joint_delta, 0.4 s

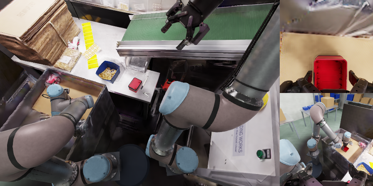R joints 62 -75 22 0 -63 31, 371 -129 646, -28 65 -70, 92 39 0, 88. L joints 102 -78 129 -146 -83 34, 408 481 28, 5 13 -99, 36 92 14, 88. Camera 8 -3 998, 44 -2 -90, -8 -100 -2

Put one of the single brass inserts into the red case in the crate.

L497473493536500497500
